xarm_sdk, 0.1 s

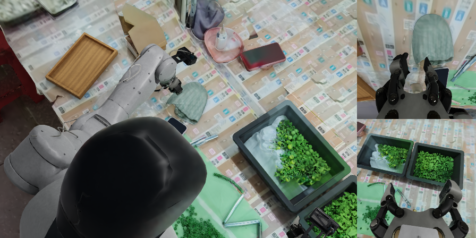R 454 -259 239, 81 8 -58, 12 -99 3, 121. L 508 408 64, 27 0 -96, 6 -100 1, 37. Camera 13 -204 1451, 28 33 -90, 77 -64 0
right.set_servo_cartesian([454.4, -259.2, 238.7, 177.5, -54.4, 9.0])
right.set_gripper_position(850)
left.set_servo_cartesian([507.9, 407.8, 64.2, 179.2, -15.7, 3.5])
left.set_gripper_position(259)

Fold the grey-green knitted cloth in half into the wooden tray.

left.set_servo_cartesian([512.4, 411.2, 53.6, 179.4, -13.3, 4.5])
left.set_gripper_position(252)
